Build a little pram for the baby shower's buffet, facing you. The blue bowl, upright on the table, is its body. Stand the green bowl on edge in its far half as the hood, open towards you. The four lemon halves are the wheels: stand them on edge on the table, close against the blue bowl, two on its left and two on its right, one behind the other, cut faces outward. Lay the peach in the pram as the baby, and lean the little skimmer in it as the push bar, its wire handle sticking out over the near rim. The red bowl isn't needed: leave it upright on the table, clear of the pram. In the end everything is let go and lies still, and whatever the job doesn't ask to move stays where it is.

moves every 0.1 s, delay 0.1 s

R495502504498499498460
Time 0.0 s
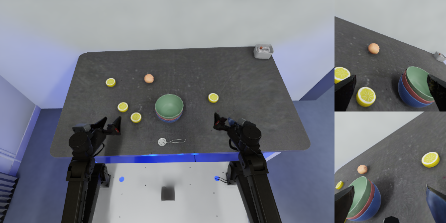C560 R560679351471529591579560506088 L441674347537517591584451475088

R490503508497498496460
R481504516495497491462
R473504523493496488481
R466506530491494484493
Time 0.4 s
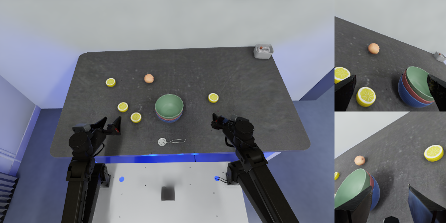C560 R554683354469539587584555506040 L441674347537517591584451475088

R462508534490493482500
R460509535489492481500
R459510534489492481500
R462512531489492482500
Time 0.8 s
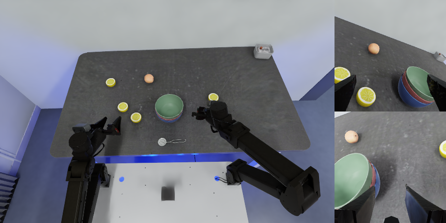C560 R537687366471559576593535509036 L441674347537517591584451475088

R465514528488493482500
R472514522490494484500
R478513517491495486500
R487512512493496490500
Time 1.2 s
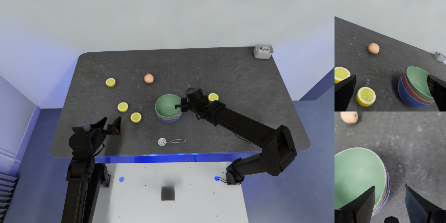C560 R523691376477573564597517515036 L441674347537517591584451475088

R491510509495497492500
R496507504497499495500
R500504501
R502502500
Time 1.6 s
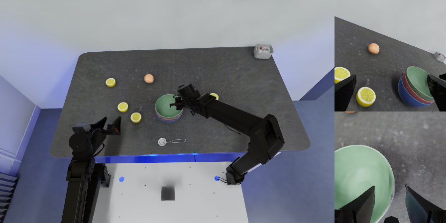C560 R520693379481578559598511518036 L441674347537517591584451475088

R502502501
R502502501
R501502501
R501502501
hold
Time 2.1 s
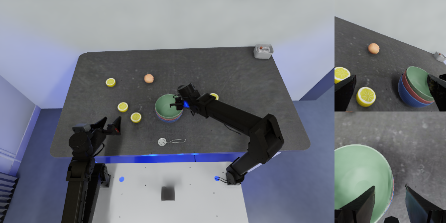C560 R520694379482578559598510517036 L441674347537517591584451475088

hold
hold
R500507504
R500512507
R500511507
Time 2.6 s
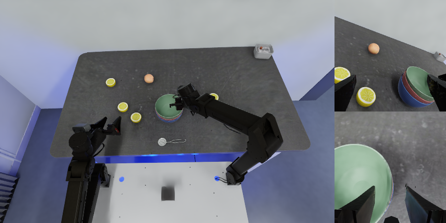C560 R520695380482579559598509517036 L441674347537517591584451475088

R499510504
R498509503
R498510503
R498509502
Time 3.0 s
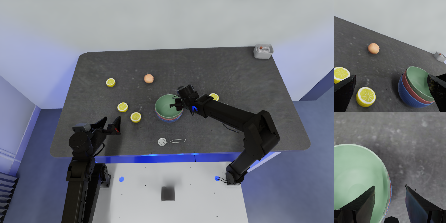C560 R520699382483578560598509516036 L441674347537517591584451475088

R497509502
R497509502
R498507502
R499504500
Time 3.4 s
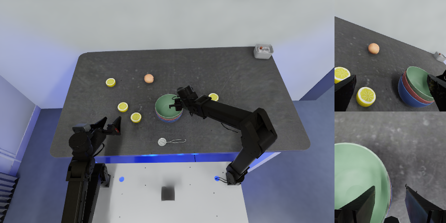C560 R520702383483578560598509516036 L441674347537517591584451475088

R499502499
R499502499
R499502499
R499502499
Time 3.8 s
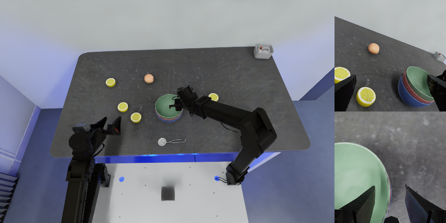C560 R519702383483578560598509517036 L441674347537517591584451475088

hold
hold
hold
hold
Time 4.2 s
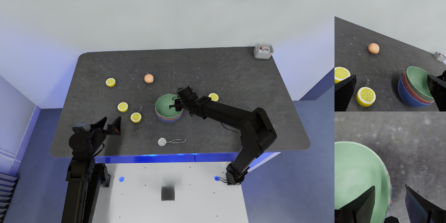C560 R519703383482578559598510517036 L441674347537517591584451475088

R500500500501500500464 L500500500500500500460
R500500500501500500464 L500500500500500500460
R500499500500500500479 L500500500500500500463
L500500500500500500482
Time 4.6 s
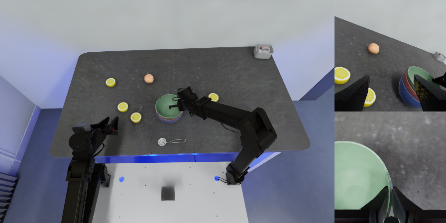C560 R519703383482578559598509517004 L441674347537517591584451475049

L500500500500500500493
hold
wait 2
R500488500
R500477500
